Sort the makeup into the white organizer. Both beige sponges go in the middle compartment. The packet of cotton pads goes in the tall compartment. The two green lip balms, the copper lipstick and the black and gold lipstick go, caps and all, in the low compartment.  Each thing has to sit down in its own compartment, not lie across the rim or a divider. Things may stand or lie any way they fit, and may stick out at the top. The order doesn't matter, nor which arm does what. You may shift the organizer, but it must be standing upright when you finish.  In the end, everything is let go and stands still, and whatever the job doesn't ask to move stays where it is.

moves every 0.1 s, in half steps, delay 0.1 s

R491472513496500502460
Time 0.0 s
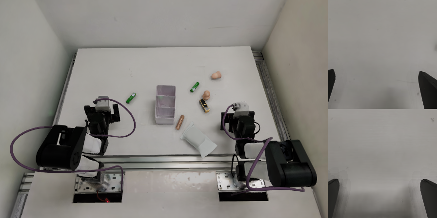C561 R586725362508543590599487497091 L429713373488522597599510510091

R482444524494500504460
R455414542489500513460
R432404550481500518475
R422442534467502519480
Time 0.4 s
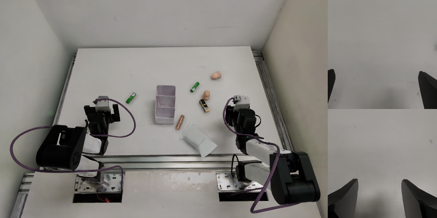C561 R582714369505541591600490499043 L429713373488522597599510510091

R429478516459506515491
R438500503457508511500
R438500501461510509500
R432486507469510509500
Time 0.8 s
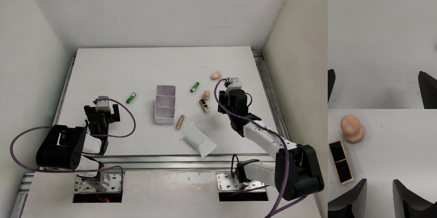C561 R569705375498553585600498503029 L429713373488522597599510510091

R429478510475510508500
R426480508476512506500
R426482506476514504500
R426484506478514502500
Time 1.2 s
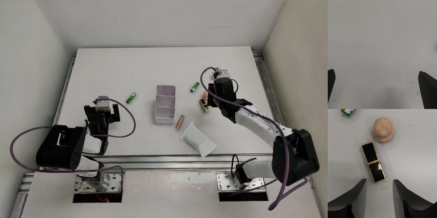C561 R555701378496563578600503503029 L429713373488522597599510510091

R428484500480514500500
R427486496482514497500
R429486492482514497500
R427486488484512495500
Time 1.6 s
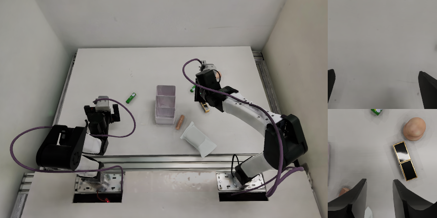C561 R541698380495570572600505502029 L429713373488522597599510510091

R428490484485514493500
R428492480487514493500
R436498475489512491500
R450502476491512491500
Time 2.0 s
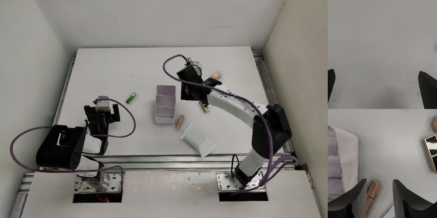C561 R526696378496574567600505500029 L429713373488522597599510510091

R464504479493512491500
R474502482495512490500
R481500487497512490500
R485500489499510492500
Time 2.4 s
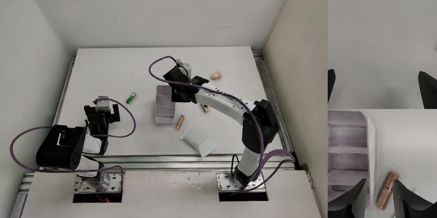C561 R517697375498577563600503499028 L429713373488522597599510510091

R493498493501510492500
R498502494501508492500
R500504496501508492500
R496506498504506494500
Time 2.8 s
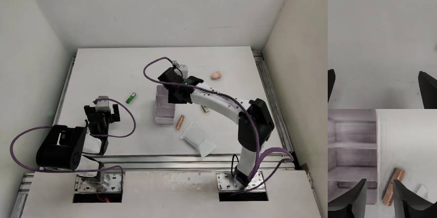C561 R515698374500578562600502497028 L429713373488522597599510510091

R496508496504506494500
R496508496504506494500
R498504500504506494500
R502502502504506494500
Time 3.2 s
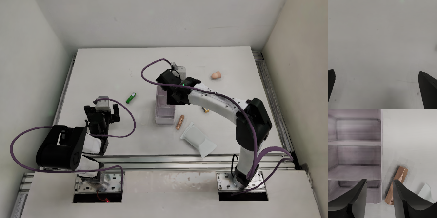C561 R513699373501579562600502496028 L429713373488522597599510510091

R504498504504504494500
R504494504506504496500
R504492504506504496500
R504492504506504496500
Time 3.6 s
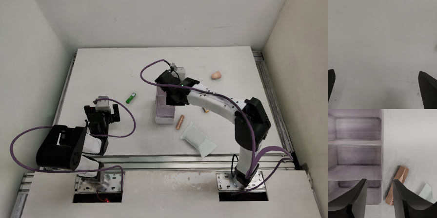C561 R513700373502579561600501496028 L429713373488522597599510510091

R504492502504504496500
R504494502
hold
R504504500
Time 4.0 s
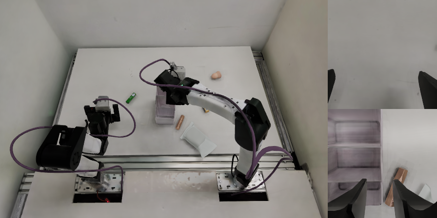C561 R513699374503577563600500494028 L429713373488522597599510510091

R502506498
R500504498
hold
hold
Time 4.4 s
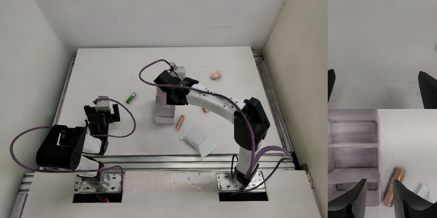C561 R514700373505578563600499494028 L429713373488522597599510510091

hold
R497506514
R498514526500496502500
R497526532
R497534532500494502500
R498528524500494502500
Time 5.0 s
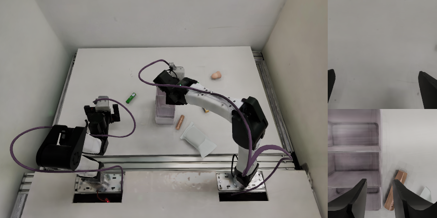C561 R513701375505578563600498494028 L429713373488522597599510510091

R497532514500494502500
R498534506498494502500
R500538504498494502500
R500538504496494500500
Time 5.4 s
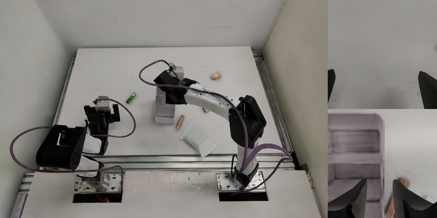C561 R513704378505577564600499494028 L429713373488522597599510510091

R500534504496494500500
R500532504496494502500
R502532502496494502500
R502532502496496502500
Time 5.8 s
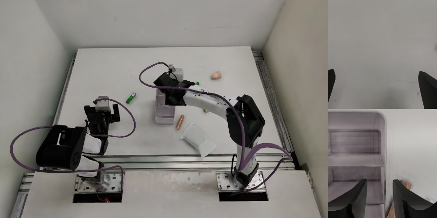C561 R513707378505577564600498495028 L429713373488522597599510510091

R500526502
R500520504
R502518502496496502489
R504518500496496500489
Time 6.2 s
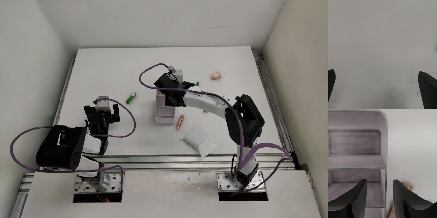C561 R513709378504577564600499495027 L429713373488522597599510510091

R504518500496496500492
R504518500496496500500
R504516500496496500500
R502508500
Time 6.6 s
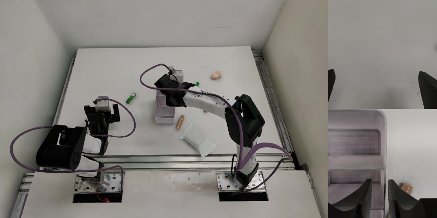C561 R513710378504577564600499495018 L429713373488522597599510510091

R498502500498496502491
R496500498500498502491
R498498498500498500494
hold
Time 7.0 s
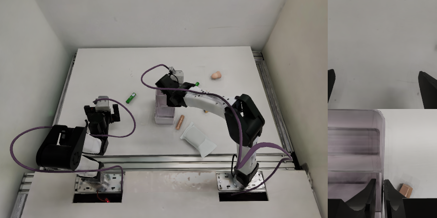C561 R513711378503578563600499497008 L429713373488522597599510510091

hold
hold
R500496500500500500492
R500496500500502500492
hold
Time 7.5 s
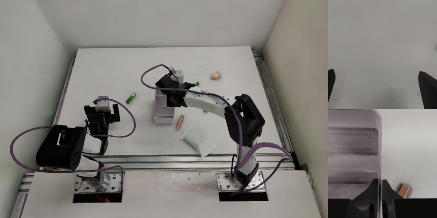C561 R513711378502578563600499497003 L429713373488522597599510510091

R504498498
R504498498
R504498500
R504498498
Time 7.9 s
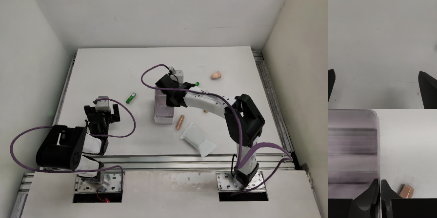C561 R513711378502578563600500497002 L429713373488522597599510510091

R504498500
hold
hold
hold
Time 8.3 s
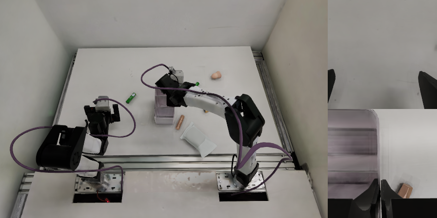C561 R513711378503578563600499497002 L429713373488522597599510510091

hold
R500484502
R500466502
R484434499506492506499
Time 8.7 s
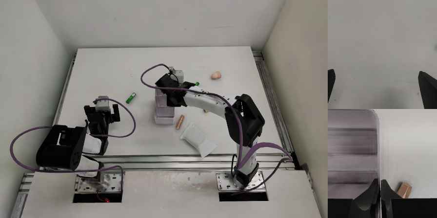C561 R514710378504579562600498497002 L429713373488522597599510510091

R464404501511484513499
R437384495518470519499
R415362485522458524499
R422380484520462524499
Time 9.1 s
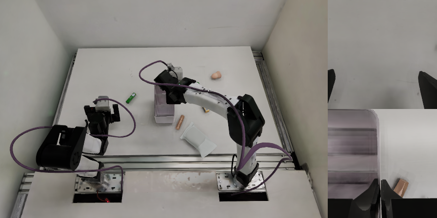C561 R512704378501578562600497501002 L429713373488522597599510510091

R420394480518460523499
R422412480516458521499
R420436478511456515499
R412450473511452513499
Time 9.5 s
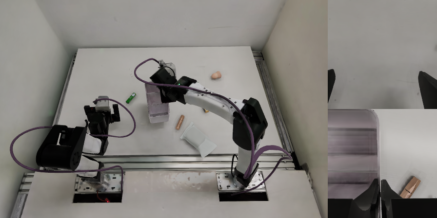C561 R503695374488576564598501518002 L429713373488522597599510510091

R408474473507452511499
R406502473505450508499
R414514481504456506499
R420534484502462506499
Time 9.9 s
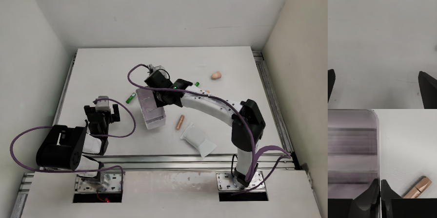C561 R495696369477577559593499536002 L429713373488522597599510510091

R431534487502468506499
R437530489503472510499
R445528490503476510499
R453518492503480510499
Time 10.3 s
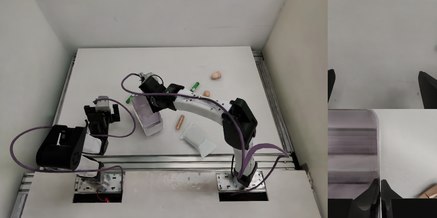C561 R490703367474580554588497547002 L429713373488522597599510510091

R459516495503484512499
R462514497505486512499
R464514499505488514499
R466514499505490514499
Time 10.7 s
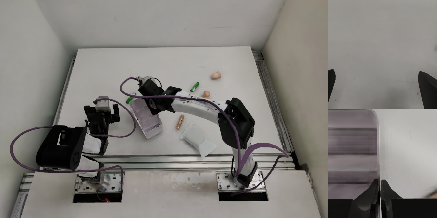C561 R489707366473581552586496551002 L429713373488522597599510510091

R466512499505490514499
R466510499505490514499
R466510499505490514499
R468512497503490512499
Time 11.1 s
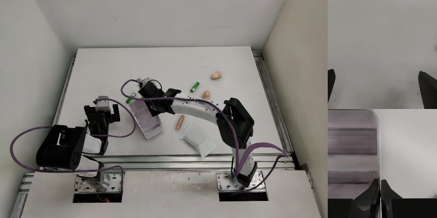C561 R488710366472580553586496551002 L429713373488522597599510510091

R469510494503490510499
R473508494503490508499
R475508492501492508499
R477506492501492508499
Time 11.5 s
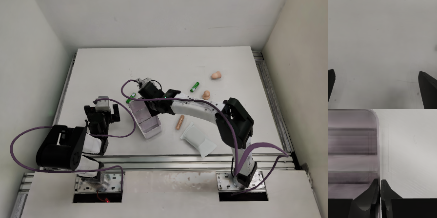C561 R487710367470579554586497551002 L429713373488522597599510510091

R477506492501492508499
R479506492500492506499
R483504493500494504499
R490502497
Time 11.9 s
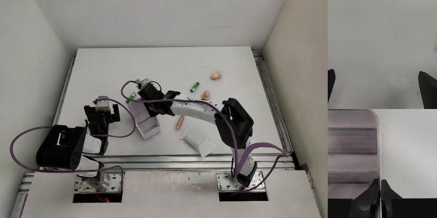C561 R485711366467578553585499553002 L429713373488522597599510510091

hold
hold
hold
hold
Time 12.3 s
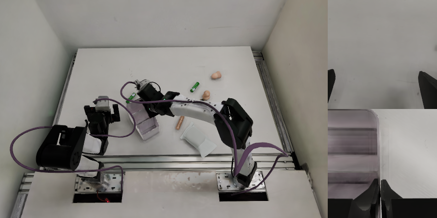C561 R484711365466578552584500555002 L429713373488522597599510510091

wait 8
R502500502500500500521
R502500502500500500521
R502500502500500500518
hold
hold
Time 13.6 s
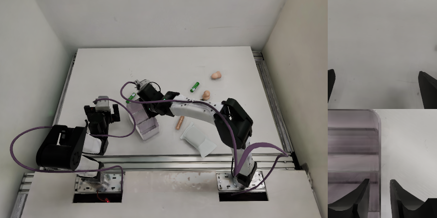C561 R484711365466578552584500555022 L429713373488522597599510510091

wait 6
R500476500
R500454500
R502428500500502502500
R504404502500506504500
R522400500495518510529
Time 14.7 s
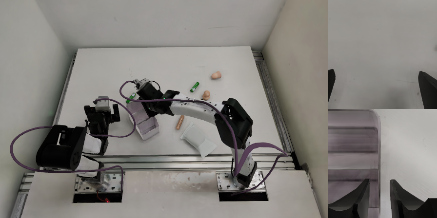C561 R484709365466579552584499555022 L429713373488522597599510510091

R542404497489530515529
R564418495483542517521
R570422496480550520500
R568438495478554520500
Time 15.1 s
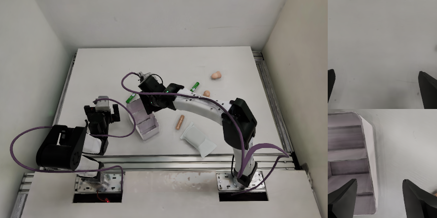C561 R489701366470580552589504545051 L429713373488522597599510510091

R565456489475556518500
R563478483475556514500
R565494481473556510500
R566512477472554506500
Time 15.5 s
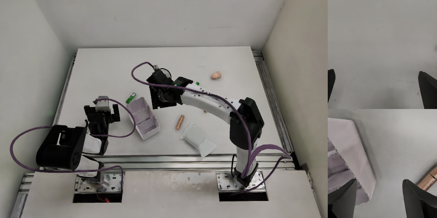C561 R497699366478584549597512522051 L429713373488522597599510510091

R570526474470554500500
R572540470468554497500
R570544468469554494500
R566556467469552492500
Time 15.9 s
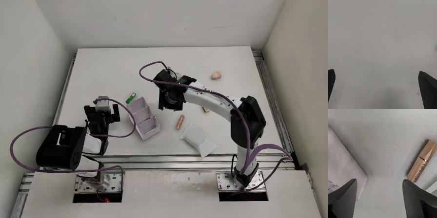C561 R506705365490590542599513496051 L429713373488522597599510510091

R561560465471546490500
R552558468473540488500
R540554471477532490500
R532546473481526489500
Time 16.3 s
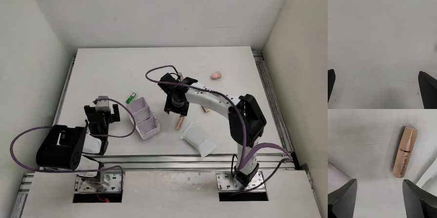C561 R514713362501594533597508476051 L429713373488522597599510510091

R528538476483520491500
R524530480487516493500
R523526482487514493500
R523524482490514495500
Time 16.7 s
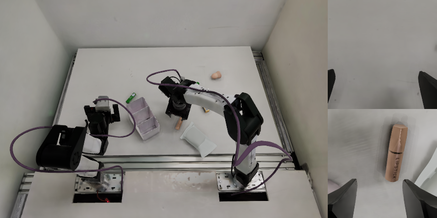C561 R516718361506596528595504469051 L429713373488522597599510510091

R519522484490512495500
R519522484490512495500
R515518487492512495500
R513514487492510497500
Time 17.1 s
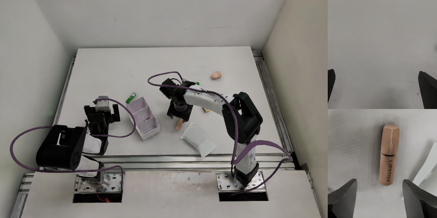C561 R518721360508596526594501466051 L429713373488522597599510510091

R511510487494508496500
R511506489494508496500
R509504489494508496500
R509504489494508496500
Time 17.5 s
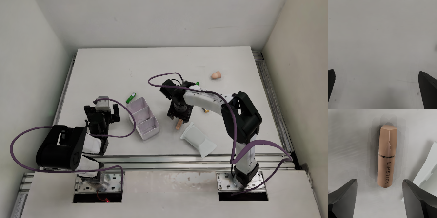C561 R518722359509596525594501465051 L429713373488522597599510510091

R509504489494506496500
R511502491494506496500
R509500491496504496500
R507498493
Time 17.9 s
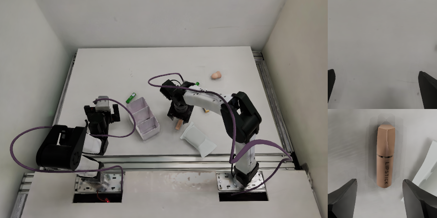C561 R519723359510597524593500463051 L429713373488522597599510510091

R504498496
hold
hold
R498498502
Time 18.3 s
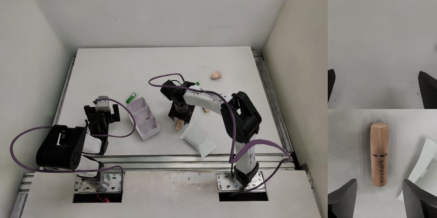C561 R520723358511597522592498461051 L429713373488522597599510510091

R496498502
R496498502
R496498502
R498498502
R498498504
R498498504
R498498504
R498498502
R498498502
R498498502
R498498502
R498498502
R493506493
R488516481
R488528477
R490536473
R496540474
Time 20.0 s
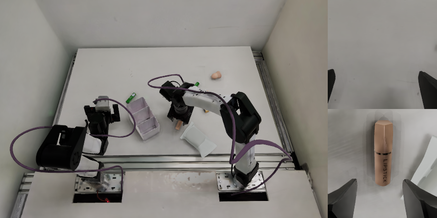C561 R518724357510597523592499462051 L429713373488522597599510510091

R499532482
R499530488
R501532488
R503534488
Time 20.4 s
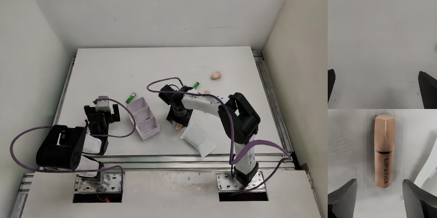C561 R517726356510597523592500462051 L429713373488522597599510510091

R505534486
R503532486
R503530488
R505526488498502498491
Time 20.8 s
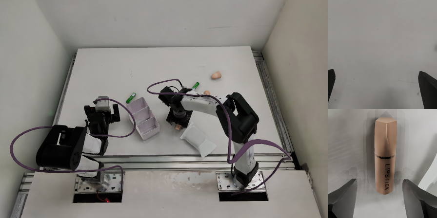C561 R517729355510597523592500462051 L429713373488522597599510510091

R505522488498502498491
R507518487498502496494
R505516488
R507516487
